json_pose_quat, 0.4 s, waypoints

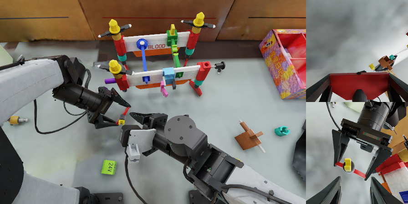R 217 60 140, 53 77 -36, 75 -23 63, 40. L 264 108 85, -12 -69 -71, 65 -60 47, 73. Camera 80 6 553, 43 -1 -90, -3 -100 0
{"right": {"position": [0.217, 0.060, 0.140], "rotation": [0.065, -0.545, -0.619, -0.562], "gripper": 0.040}, "left": {"position": [0.264, 0.108, 0.085], "rotation": [0.333, 0.874, 0.303, -0.184], "gripper": 0.073}}

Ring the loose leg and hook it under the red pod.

{"right": {"position": [0.211, 0.058, 0.129], "rotation": [0.069, -0.545, -0.627, -0.552], "gripper": 0.041}, "left": {"position": [0.264, 0.109, 0.085], "rotation": [0.334, 0.874, 0.302, -0.182], "gripper": 0.033}}
